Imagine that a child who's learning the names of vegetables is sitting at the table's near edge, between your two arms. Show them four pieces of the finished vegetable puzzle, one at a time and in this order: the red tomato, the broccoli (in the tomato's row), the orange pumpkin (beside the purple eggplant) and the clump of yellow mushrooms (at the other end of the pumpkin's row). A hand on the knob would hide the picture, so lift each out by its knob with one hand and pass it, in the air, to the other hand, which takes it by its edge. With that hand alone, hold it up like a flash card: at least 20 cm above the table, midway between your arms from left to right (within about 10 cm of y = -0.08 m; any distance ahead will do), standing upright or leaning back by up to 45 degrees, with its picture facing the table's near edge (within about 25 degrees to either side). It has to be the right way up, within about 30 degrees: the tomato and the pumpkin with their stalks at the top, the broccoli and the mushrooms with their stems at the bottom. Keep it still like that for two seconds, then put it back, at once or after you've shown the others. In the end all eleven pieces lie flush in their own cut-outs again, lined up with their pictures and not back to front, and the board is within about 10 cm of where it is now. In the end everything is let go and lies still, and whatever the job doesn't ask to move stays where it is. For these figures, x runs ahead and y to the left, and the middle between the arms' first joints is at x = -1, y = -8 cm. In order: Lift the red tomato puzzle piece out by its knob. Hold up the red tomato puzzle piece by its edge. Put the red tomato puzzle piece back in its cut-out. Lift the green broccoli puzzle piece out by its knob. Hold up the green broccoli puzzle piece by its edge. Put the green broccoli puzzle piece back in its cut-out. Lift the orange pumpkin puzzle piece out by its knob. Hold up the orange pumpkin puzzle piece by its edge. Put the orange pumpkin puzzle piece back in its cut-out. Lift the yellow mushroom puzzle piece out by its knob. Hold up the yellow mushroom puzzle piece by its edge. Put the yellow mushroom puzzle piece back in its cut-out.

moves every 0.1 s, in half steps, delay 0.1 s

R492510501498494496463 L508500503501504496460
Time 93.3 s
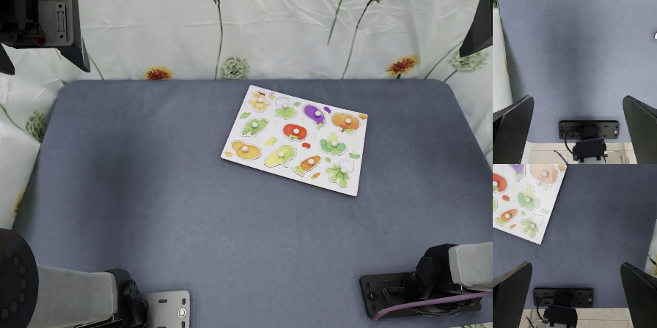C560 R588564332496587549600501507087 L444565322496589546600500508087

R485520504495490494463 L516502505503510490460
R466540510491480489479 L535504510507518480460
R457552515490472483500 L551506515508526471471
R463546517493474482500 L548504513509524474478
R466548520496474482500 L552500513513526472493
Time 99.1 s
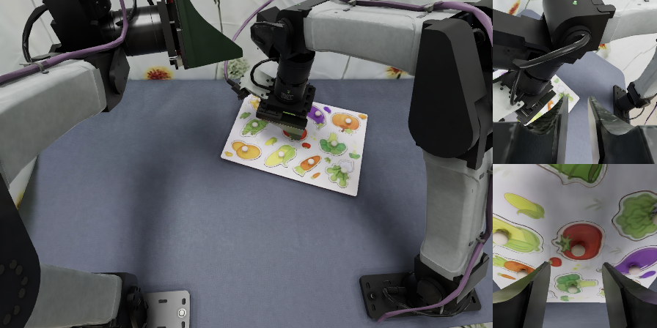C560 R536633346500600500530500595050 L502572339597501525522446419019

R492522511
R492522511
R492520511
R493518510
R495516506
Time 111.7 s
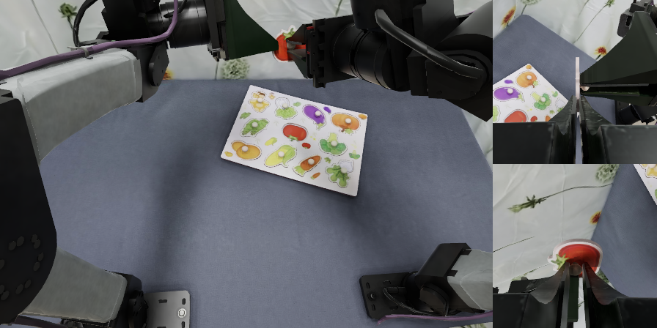C560 R522572343481555581514583447014 L516572343597501524521445419003

R499498502502498501516
hold
hold
hold
hold
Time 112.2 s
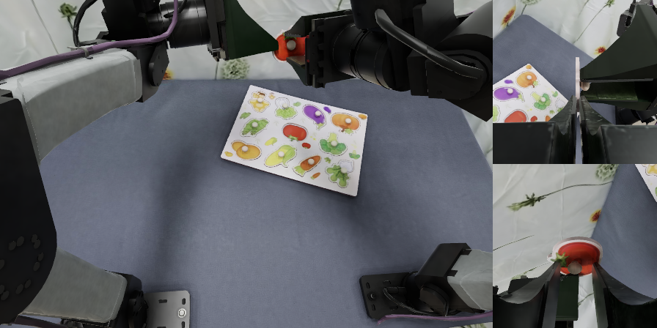C560 R522572343480555581514583447031 L516572343597501524521445419003

R503496492500500500516
R503492485501500498516
R510484470501500498510
R515474456
R545476466
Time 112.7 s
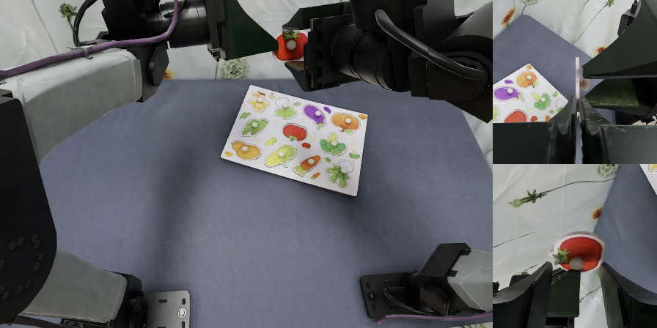C560 R521571341478554581514584447047 L516572343597501524521445419003

R568482485500506497500
R577492499498508496500
R560510499495504494500
R545522493491498491500
R539528491491496491500
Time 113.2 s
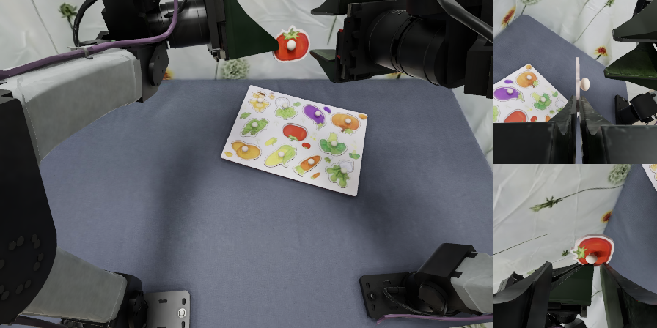C560 R530564340479551584510586450047 L516572343597501524521445419003

R540530492491498491500
R536528491490498493500
R530526490492496494500
R527526490492496494500
R528524488492498494500
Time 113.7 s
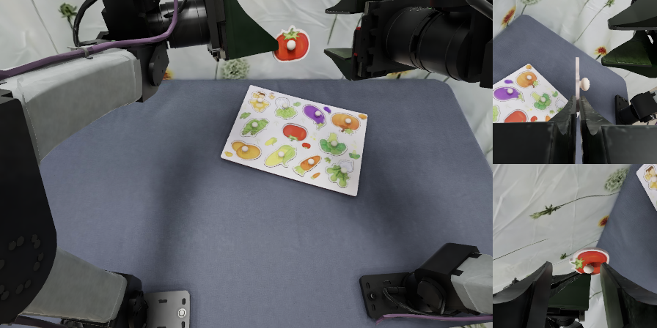C560 R535565342480552583511585449047 L516572343597501524521445419003

R525522489494498495500
R523524489494498495500
R518524489494498495500
R514522488494498495500
R511520488494500495500
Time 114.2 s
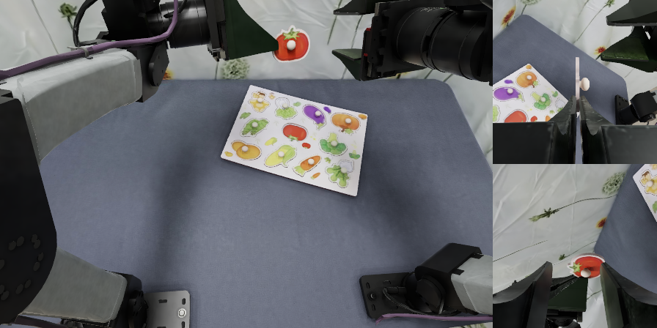C560 R538565342479552583512585449047 L516572343597501524521445419003

R511520488494500495500
R513520489494500495500
R513520489494500495500
R510520490495502496500
R506516492
R504510495
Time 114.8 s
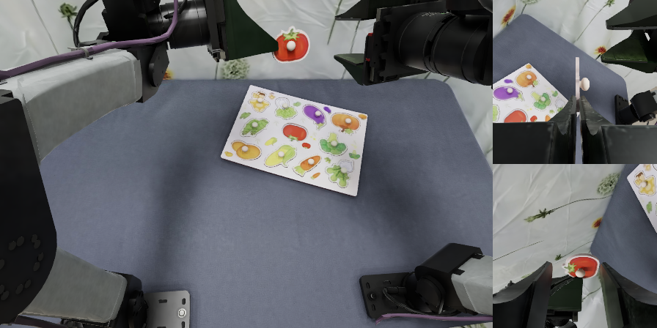C560 R539567341479554582513584448047 L516573343597502524521445419003

hold
hold
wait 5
R503498502
hold
hold
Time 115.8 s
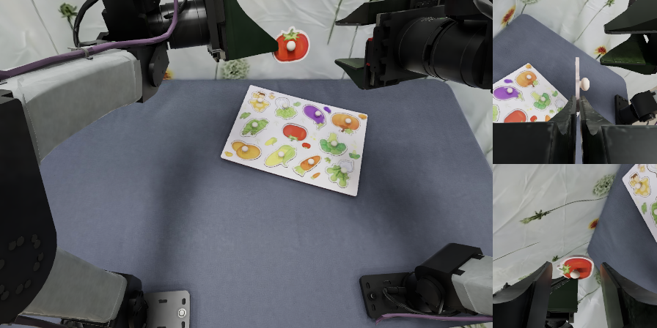C560 R539568340480555581514584447047 L516573343597502524521445419003

hold
R469498495
R443500490
R431500489
R439502505500506500500
R452496515502510501500
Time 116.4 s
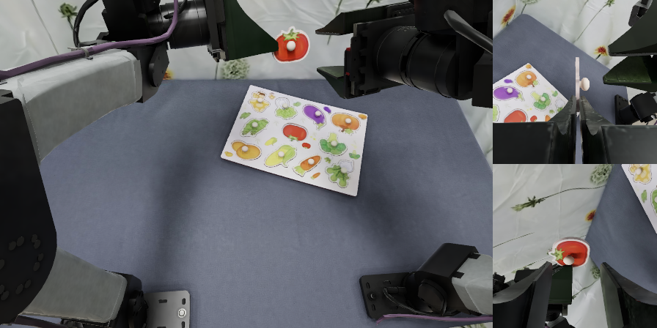C560 R531570337479556580517583447047 L516573343597502524521445419003

R457486518505510504500
R463482517505508504500
R470480518506508505500
R476480522505506506500
R481484526505504506500
